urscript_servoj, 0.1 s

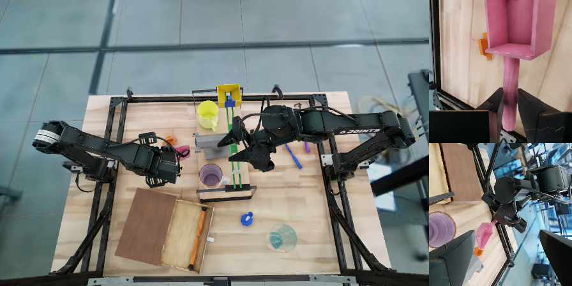R joints 3 83 79 -25 -6 -71, -27 -21 344, -13 89 -45, 31 46 83, 64. L joints -13 87 64 -77 -28 -24, 31 233 150, 50 3 -87, -85 -16 -50, 14. Camera -304 5 1036, 40 1 -92, -1 -100 -2
servoj([0.0464, 1.4421, 1.3865, -0.4369, -0.1049, -1.2460]) # right
rq_move(53) # right
servoj([-0.2296, 1.5215, 1.1185, -1.3392, -0.4884, -0.4140]) # left
rq_move(212) # left

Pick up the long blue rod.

servoj([0.0435, 1.4401, 1.3842, -0.4302, -0.1083, -1.1065]) # right
servoj([-0.2239, 1.5491, 1.0734, -1.3154, -0.5191, -0.4220]) # left
rq_move(255) # left
